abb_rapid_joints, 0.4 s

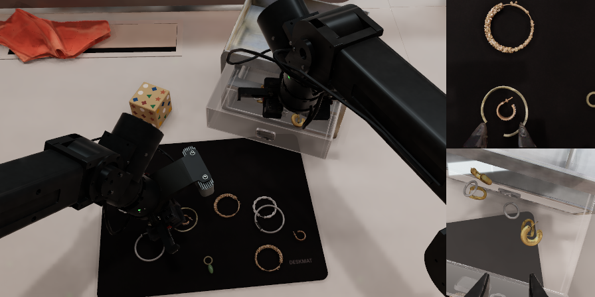R joints 25 120 116 -64 12 27, 457 -127 152, 41 -3 -91, -8 -100 0, 26. L joints -28 105 68 -31 13 34, 332 64 42, 18 -39 -90, -91 -41 -1, 24. Camera 0 -13 713, 56 -1 -83, -2 -100 -1
T_ROB_R: MoveAbsJ [25.4,119.6,115.7,-63.5,12.1,27.2], vmax, fine, tool0;
T_ROB_R: g_MoveTo 26.1;
T_ROB_L: MoveAbsJ [-28.4,104.9,68.3,-30.8,12.8,33.9], vmax, fine, tool0;
T_ROB_L: g_MoveTo 24.4;

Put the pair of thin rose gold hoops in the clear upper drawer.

T_ROB_R: MoveAbsJ [25.5,116.2,110.8,-61.5,11.2,25.2], vmax, fine, tool0;
T_ROB_R: g_MoveTo 25.4;
T_ROB_L: MoveAbsJ [-28.7,106.2,68.2,-29.2,12.6,33.5], vmax, fine, tool0;
T_ROB_L: g_MoveTo 24.3;
